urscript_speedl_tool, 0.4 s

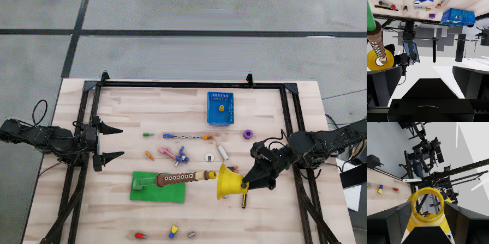R 189 771 153, -84 10 -54, -25 -94 22, 47. L -220 849 311, 97 20 16, -18 7 98, 79. Camera 1045, 0 91 42, 100 0 0

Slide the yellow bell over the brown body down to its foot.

speedl(in_tool([-0.029, 0.040, -0.002, -0.16, -0.04, 0.67]), a=5) # right
rq_move(244) # right
speedl(in_tool([0.000, 0.000, 0.000, 0.00, 0.00, 0.00]), a=5) # left
rq_move(0) # left
